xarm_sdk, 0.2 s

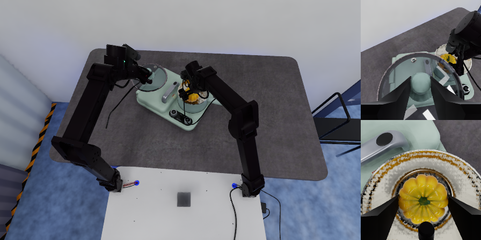R 456 -41 110, 31 18 -93, 50 -86 0, 78. L 421 153 309, 60 -48 -64, -62 -79 0, 30. Camera -124 -12 920, 46 3 -89, 3 -100 -1
right.set_servo_cartesian([456.2, -40.9, 109.7, 179.9, -21.0, 30.4])
right.set_gripper_position(755)
left.set_servo_cartesian([420.6, 153.1, 309.3, 179.7, -50.3, -37.9])
left.set_gripper_position(294)

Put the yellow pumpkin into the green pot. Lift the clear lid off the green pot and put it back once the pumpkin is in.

right.set_servo_cartesian([455.8, -42.7, 103.3, 179.8, -19.9, 30.0])
right.set_gripper_position(850)
left.set_servo_cartesian([420.7, 153.2, 309.3, 179.6, -50.2, -37.8])
left.set_gripper_position(0)
